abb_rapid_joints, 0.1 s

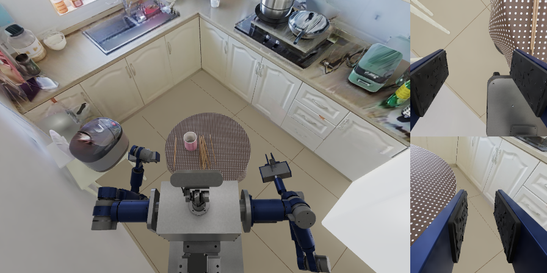R joints -139 69 119 -145 34 34 -14, 383 -392 171, 92 2 -39, 13 -96 25, 24. L joints -98 -97 120 -133 12 130 -22, 373 324 146, 25 0 -97, 0 -100 0, 60. Camera -181 -37 1381, 50 2 -86, 0 -100 -2
T_ROB_R: MoveAbsJ [-138.5,68.7,118.9,-144.5,34.2,34.2,-14.2], vmax, fine, tool0;
T_ROB_R: g_MoveTo 24.1;
T_ROB_L: MoveAbsJ [-98.3,-97.4,119.7,-132.6,12.4,130.2,-21.5], vmax, fine, tool0;
T_ROB_L: g_MoveTo 59.7;

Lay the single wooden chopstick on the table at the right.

T_ROB_R: g_MoveTo 23.8;
T_ROB_L: MoveAbsJ [-98.4,-96.7,119.1,-134.0,11.9,130.7,-21.1], vmax, fine, tool0;
T_ROB_L: g_MoveTo 60.1;
